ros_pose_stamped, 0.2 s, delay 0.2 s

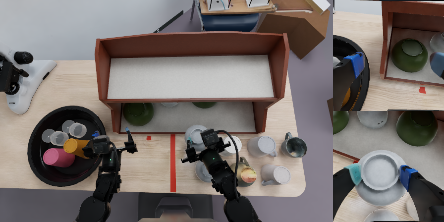R 261 -77 140, 73 21 -65, 32 -95 5, 56. L 277 223 184, 90 13 -41, 15 -99 0, 92. Camera 150 -3 850, 28 5 -96, 0 -100 -6
right_pose: {position: {x: 0.2610, y: -0.0772, z: 0.1395}, orientation: {x: -0.896, y: -0.159, z: -0.413, w: 0.044}}
right_gripper: {position: 0.0555}
left_pose: {position: {x: 0.2772, y: 0.2230, z: 0.1844}, orientation: {x: -0.837, y: -0.061, z: -0.542, w: 0.041}}
left_gripper: {position: 0.0918}

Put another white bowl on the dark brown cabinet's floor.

right_pose: {position: {x: 0.3174, y: -0.0658, z: 0.1143}, orientation: {x: -0.889, y: -0.161, z: -0.424, w: 0.057}}
right_gripper: {position: 0.0146}
left_pose: {position: {x: 0.2773, y: 0.2228, z: 0.1846}, orientation: {x: -0.837, y: -0.061, z: -0.542, w: 0.041}}
left_gripper: {position: 0.0922}
